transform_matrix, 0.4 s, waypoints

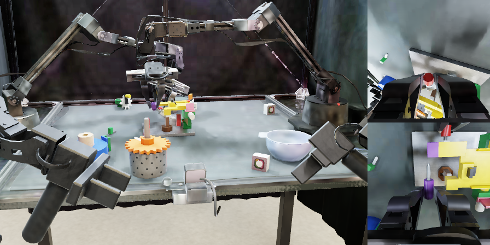R 27 71 106, 0 -2 -100, 4 -100 2, 14. L 129 44 57, -54 30 -79, 4 -92 -38, 13. Camera -1022 106 369, 95 -11 -30, -12 -99 0
right matrix: 0.999 0.037 0.002 0.027 0.037 -0.999 -0.019 0.071 0.001 0.019 -1.000 0.106; gripper: 0.014
left matrix: 0.841 0.039 -0.540 0.129 0.235 -0.925 0.299 0.044 -0.488 -0.378 -0.787 0.057; gripper: 0.013

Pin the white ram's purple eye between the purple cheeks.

right matrix: 0.999 0.038 0.007 0.027 0.038 -0.996 -0.085 0.069 0.003 0.085 -0.996 0.090; gripper: 0.000
left matrix: 0.837 0.048 -0.545 0.129 0.238 -0.929 0.284 0.044 -0.492 -0.368 -0.789 0.057; gripper: 0.000
